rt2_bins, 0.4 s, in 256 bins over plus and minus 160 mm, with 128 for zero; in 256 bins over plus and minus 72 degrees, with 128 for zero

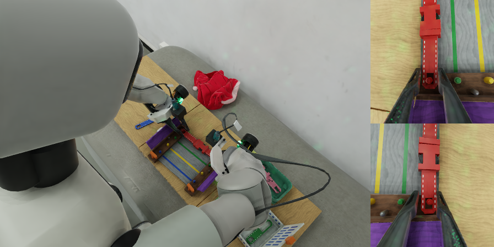R 325 -50 69, 9 65 -75, 99 1 13, 22. L 323 70 69, 12 -67 -73, -99 -1 -15, 22. Camera 22 -224 755, 40 38 -84, 69 -73 0

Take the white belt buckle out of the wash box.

0 126 121 162 127 129 127 88 126 135 162 128 129 128 84
